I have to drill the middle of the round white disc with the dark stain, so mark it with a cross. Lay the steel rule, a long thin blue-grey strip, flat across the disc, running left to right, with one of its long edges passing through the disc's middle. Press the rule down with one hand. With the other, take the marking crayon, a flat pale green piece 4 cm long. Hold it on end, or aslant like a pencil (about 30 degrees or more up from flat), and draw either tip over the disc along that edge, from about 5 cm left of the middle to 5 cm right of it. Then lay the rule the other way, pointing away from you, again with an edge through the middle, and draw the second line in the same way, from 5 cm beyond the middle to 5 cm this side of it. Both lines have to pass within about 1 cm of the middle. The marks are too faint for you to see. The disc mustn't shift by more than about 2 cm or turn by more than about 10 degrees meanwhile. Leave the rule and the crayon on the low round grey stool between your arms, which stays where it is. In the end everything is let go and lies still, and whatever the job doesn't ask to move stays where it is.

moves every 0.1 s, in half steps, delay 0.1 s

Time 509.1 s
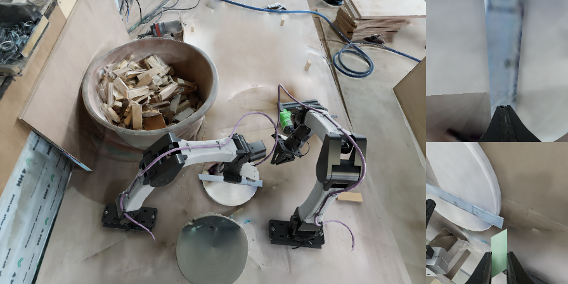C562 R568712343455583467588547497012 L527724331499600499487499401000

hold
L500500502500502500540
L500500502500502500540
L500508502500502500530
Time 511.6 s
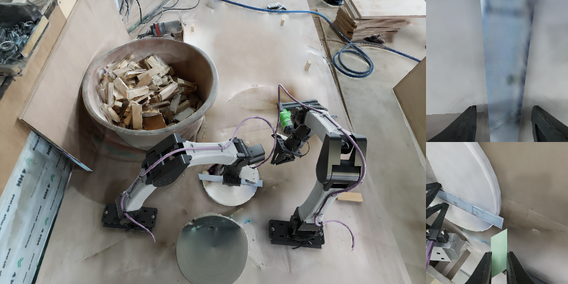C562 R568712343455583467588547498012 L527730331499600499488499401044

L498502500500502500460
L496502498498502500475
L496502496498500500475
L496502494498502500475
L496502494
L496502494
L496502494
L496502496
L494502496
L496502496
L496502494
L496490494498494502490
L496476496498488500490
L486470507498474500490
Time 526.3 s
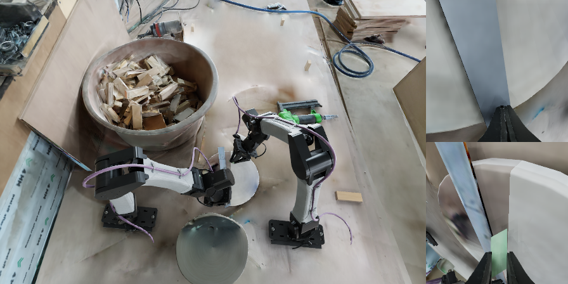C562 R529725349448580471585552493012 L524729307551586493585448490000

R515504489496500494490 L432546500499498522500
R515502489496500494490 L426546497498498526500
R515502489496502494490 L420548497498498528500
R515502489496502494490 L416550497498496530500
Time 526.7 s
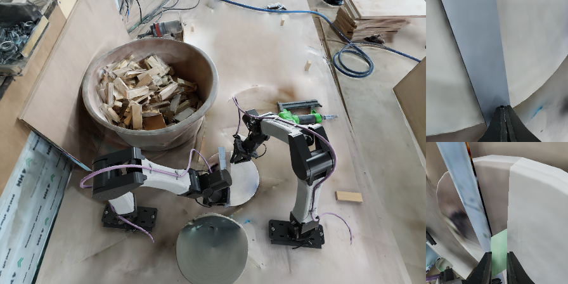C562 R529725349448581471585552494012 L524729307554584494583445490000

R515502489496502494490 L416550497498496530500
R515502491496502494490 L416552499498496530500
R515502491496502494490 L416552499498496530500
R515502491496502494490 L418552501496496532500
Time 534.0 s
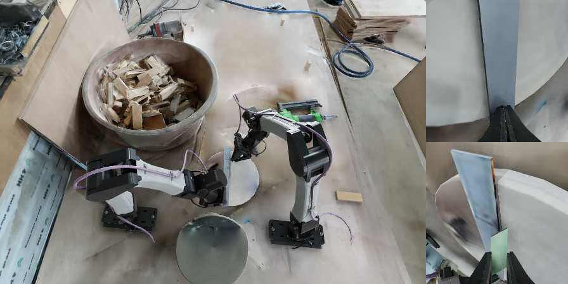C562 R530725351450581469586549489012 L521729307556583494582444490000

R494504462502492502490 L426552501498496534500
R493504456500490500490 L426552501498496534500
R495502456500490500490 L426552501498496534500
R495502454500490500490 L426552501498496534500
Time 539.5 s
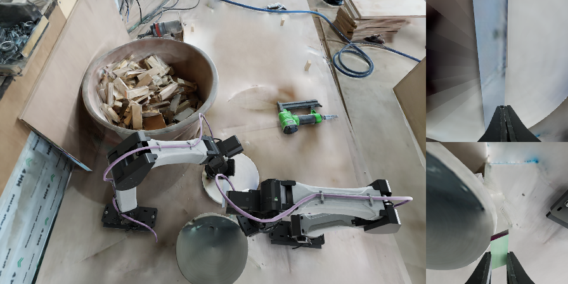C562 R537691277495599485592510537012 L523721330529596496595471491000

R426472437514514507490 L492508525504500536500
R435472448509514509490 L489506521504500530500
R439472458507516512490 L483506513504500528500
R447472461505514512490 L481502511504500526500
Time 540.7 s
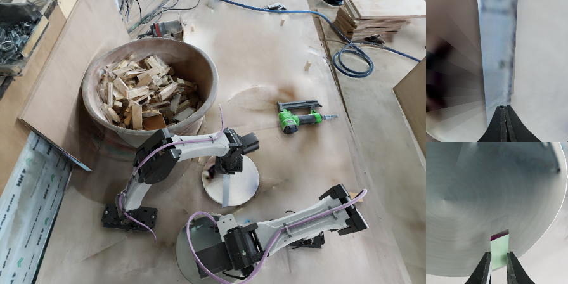C562 R523692261504600504593495536012 L524724336504600498600496491000

R477474479495506510490 L490498507503498512500
R481474485493506510490 L488498505503498510500
R483474489493506512490 L488498503503498508500
R483474489493506512490 L488498505503498508500
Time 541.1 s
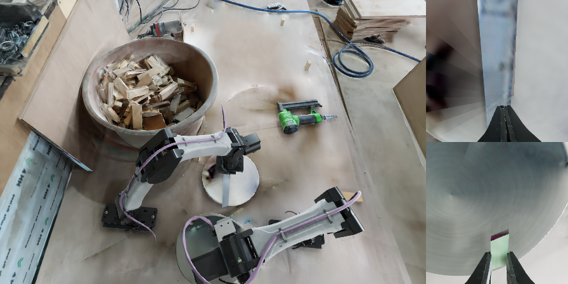C562 R522692259505600505593493536012 L524724336501600498600498491000

R481474487493506512490 L490498505502498506500
R481474487491506513490 L492498504
R485478489493506510490 L494500502
R492486493494504506490
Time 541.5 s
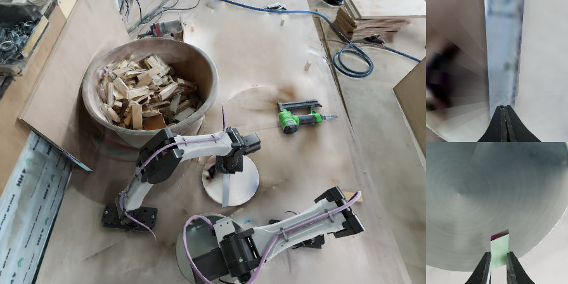C562 R521690259503600504594496535012 L523723336499600499600501492000

R496492494494502504490
R498494494494500504490
R498494494
R498496496
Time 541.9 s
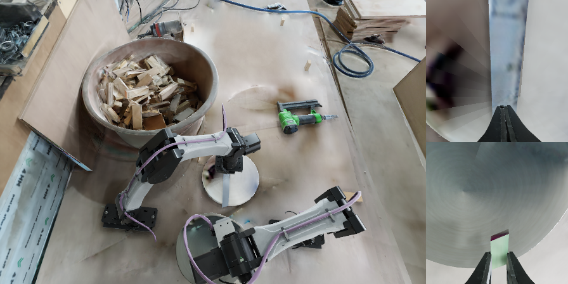C562 R520689258502600503594497534012 L523724336498600499600501492000

R498498498
hold
hold
hold
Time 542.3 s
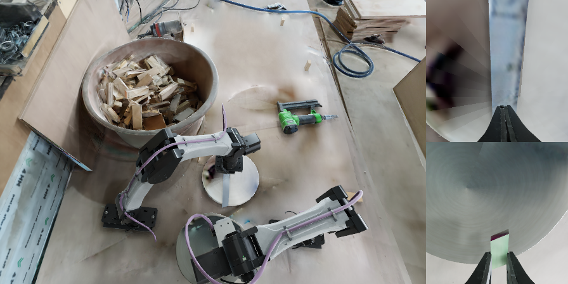C562 R520688258500600501594500534012 L523724336498600499600501492000

hold
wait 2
R502510502 L502500500500500500540
R502518502 L502502500500500500540
R502532502 L500508498500500500530
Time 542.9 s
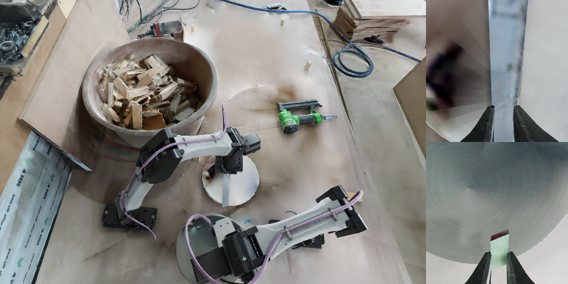C562 R520689257499600501594500534012 L523724336499600499600501492027

R502538502 L498514498498500500506
R500532500 L498516496
R496526500 L498522494
R496522498 L496526492
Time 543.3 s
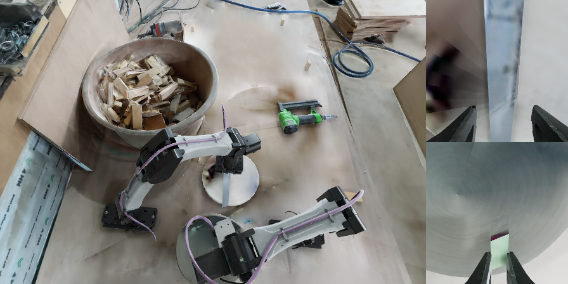C562 R521694258501600502594499534012 L524724337499600500600501492044

R498522500 L494530492
R500518500 L492526493
R498516500 L493524490498502502500
R498516500 L493524490
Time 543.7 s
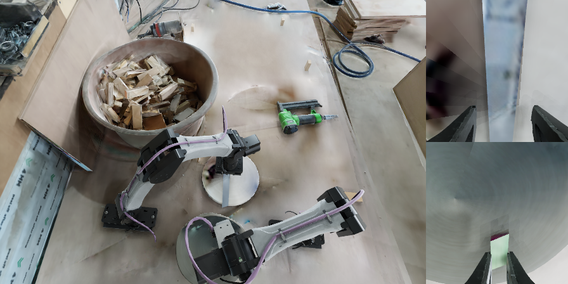C562 R520697258500600501594499534012 L524727337499600500600501492044

R500514502 L495522490
R502514502 L493522490
R502512502 L493520490
R502510502 L493518490
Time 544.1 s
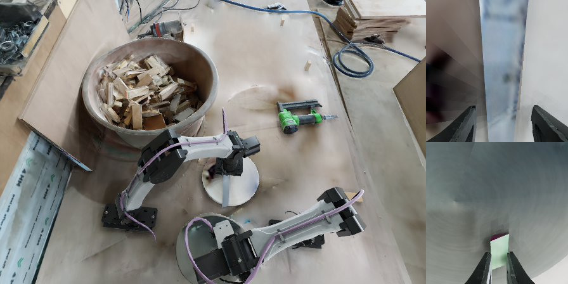C562 R520698257500600501594500534012 L524728336499600500600501492044

R502506502 L494514492
R502504502 L494514492
R504504502 L492512493
R504504502 L491512491
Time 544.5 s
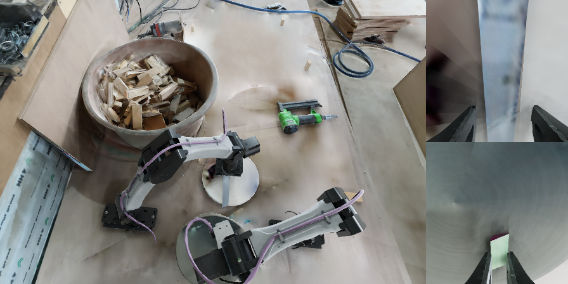C562 R520699257499600501594500534012 L524729336500600500600500492044

L494510492
L498506494
L500502496
L500502496
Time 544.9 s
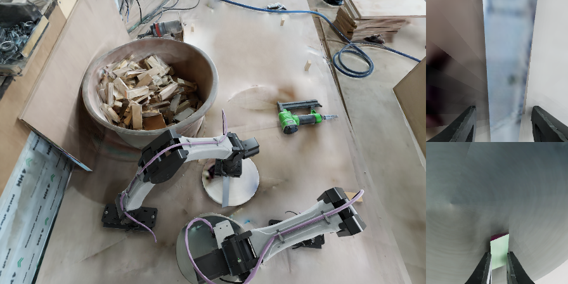C562 R520699258500600501594500534012 L523730336499600499600501492044

R500500500500500500524 L500502496500500500460
R500500500500500500524 L500502496500500500460
R500500500500500500519 L496502496498500502475
L494502498498500502475
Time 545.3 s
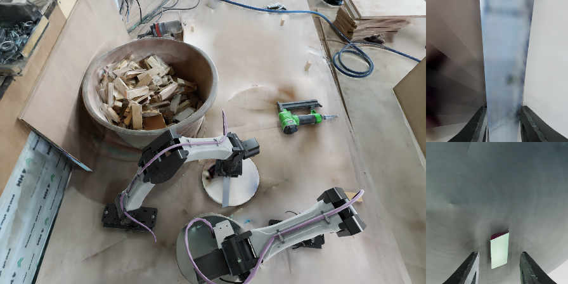C562 R520699258500600501594500534034 L524730336499600500600501491026

L494502498498500502475
L494502498
L496502498
L496502498
L496502498
L496502498
L496502498
L496500498
L496502498
L496502496
L496500496
L496500496
L496500498
L496502498
L496500498
L496500498
L496500498
L496500498
R500480500 L496476500500502498490
R500462500 L496450502500504496490
R512450501496500506500 L496422502499506492490
R522446501493500512500 L506394506501506486490
R536452504491500517500 L521368515504506476490
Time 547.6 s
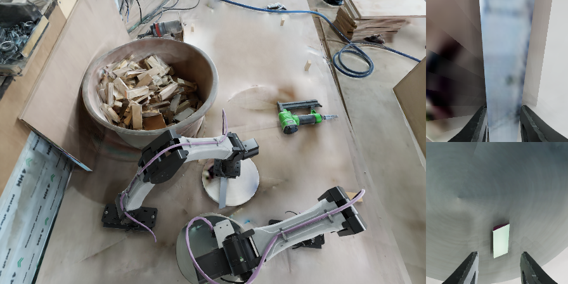C562 R520695258497600500594502534035 L520729334494600496599506489026

R532470502495500510500 L531378522508504471490
R534488500495500508500 L532372526510504469490
R534500496493500508500 L527374522510506471490
R538500498489502515500 L528364524510506469490
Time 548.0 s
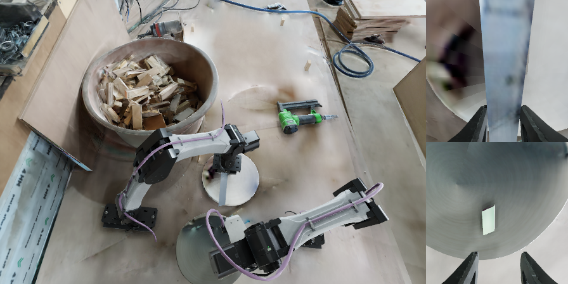C562 R526689259488599497593512534035 L521717334497600494599502488026

R522494495491502515500 L525382522510506471490
R515490491489502517500 L521378513510506469490
R515494489487502519500 L516374501510508469490
R526498492487502521500 L516364495510508469490
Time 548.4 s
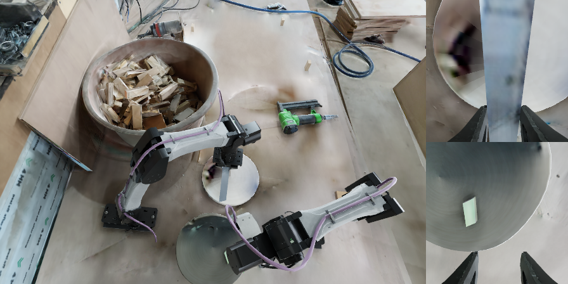C562 R532688260481598493592520534035 L521706334501600494599498485026

R530492492485502523500 L512366473512510467490
R525488490484502525500 L507378453512512467490
R523492490485502523500 L500394434510514471490
R523492490485502523500 L499418422508514473490
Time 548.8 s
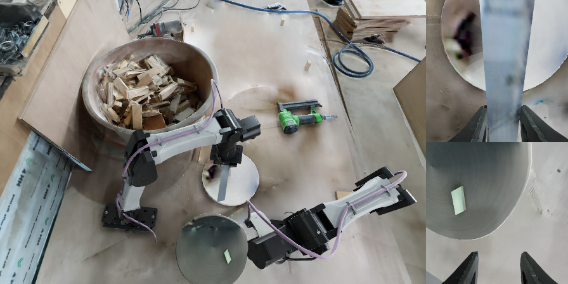C562 R539687260470594486589533533035 L520693330506600494598493481026

R524492492485504523500 L497438422507510478490
R522490495485504523500 L497450424507508478490
R510492495491506517500 L509452453506502476490
R496494496495506510500 L511456453508502473490
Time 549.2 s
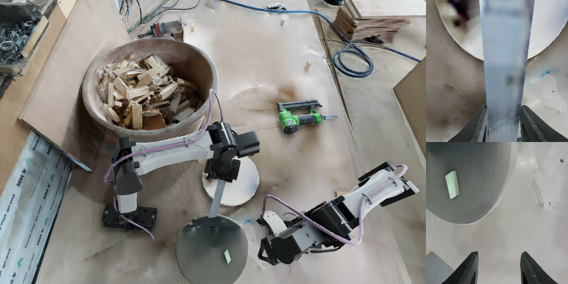C562 R546686260459589478583546530035 L516689315506600493596493472026

R484498497498506504500 L511458445508502473490
R484500497500506504500 L506462432508502473490
R484498497 L517458451508502471490
R484498497 L517460455508500469490
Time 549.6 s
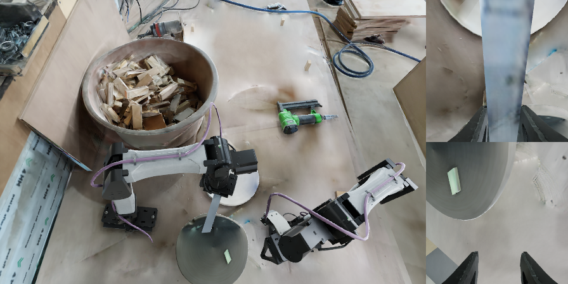C562 R547686260457587477583548529035 L512689303504600492594493467026

R486498497 L519464453508500471490
R490498497 L512466437508500471490
R494498496 L519462451506500472490
L519462453506498470490
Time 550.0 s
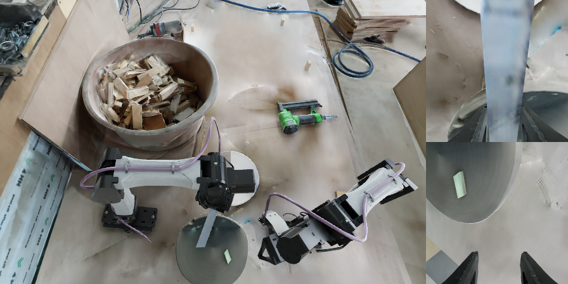C562 R545686260455587478583549527035 L510690292504600492593494463026

L519464449506498470490
L514468433506500472490
L519464447502500472490
L519464451502498472490
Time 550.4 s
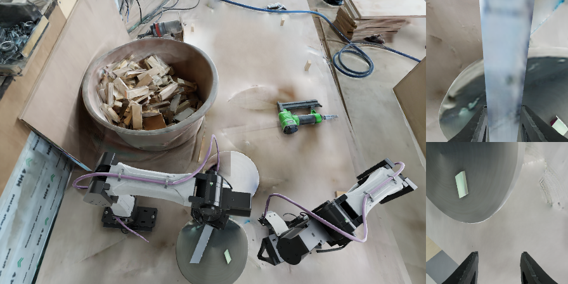C562 R545686259455587478582550527035 L507691282504600494591494459026

L519466447502498472490
L514470433502500472490
L516468443498500472490
L518484467501496480490
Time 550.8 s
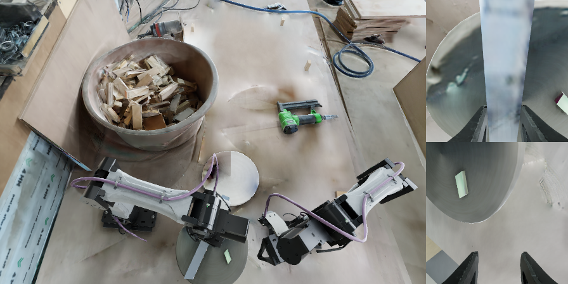C562 R545686259455587478582550527035 L504691271503600495589495455026

L519496485503492488490
L517506487506494494490
L517514485506496498490
L517508489504498494490
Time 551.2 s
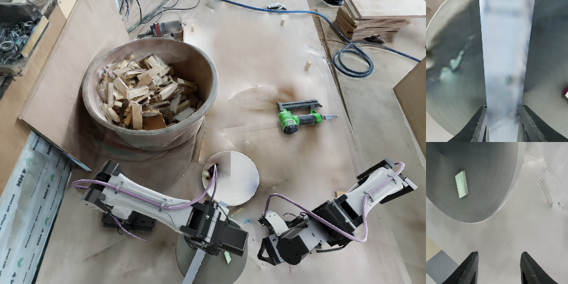C562 R545686259455587478582550527035 L503694268500600497590499456026

L520502495503498490490
L520498499501496488490
L522500499501498488490
L522504499501498490490
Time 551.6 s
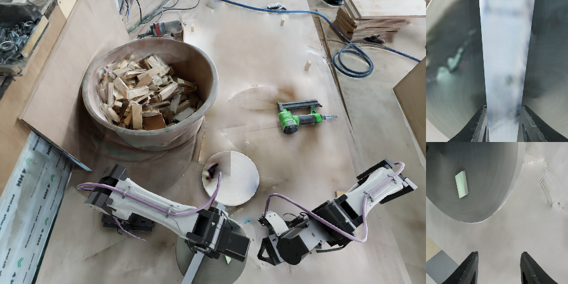C562 R545686259455587478582550527035 L501697267495600499590504456026

L524504498501498488490
L524504498501498488490
L526500496501498486490
L530494496499498482490
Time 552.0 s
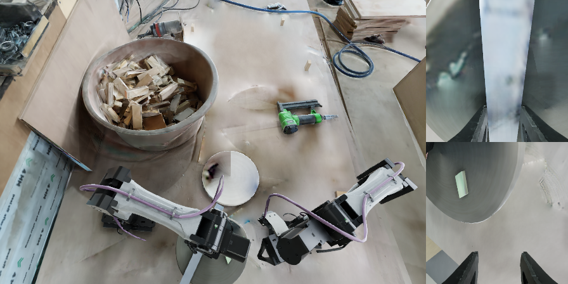C562 R545686259455587478582550527035 L500700268491600501589508456026

L530494496499498484490
L530494494499498484490
L530492494497498484490
L530492494497498484490
L528492494497498484490
L528492494499498484490
L526492496499498484490
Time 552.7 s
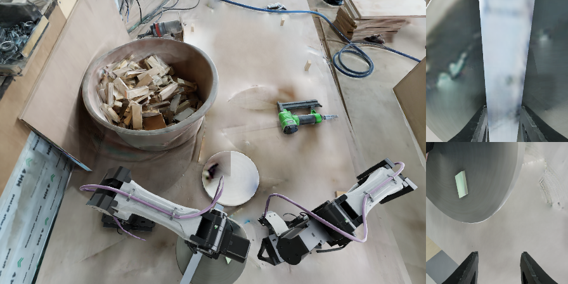C562 R545686259455587478582550527035 L500700268492600501590508456026

L522492497499500486490
L512492499499500492490
L506492502
L502492502
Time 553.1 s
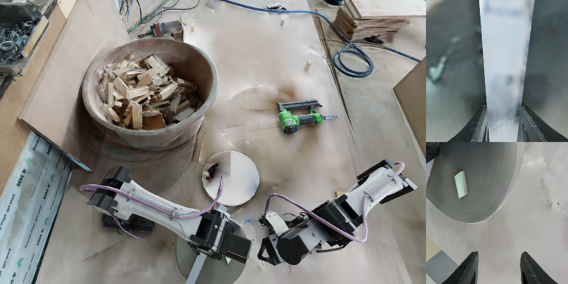C562 R545686259455587478582550527035 L504700267497600500590503457026

L500492502
L500492502
L500492502
L500494502
L498494500
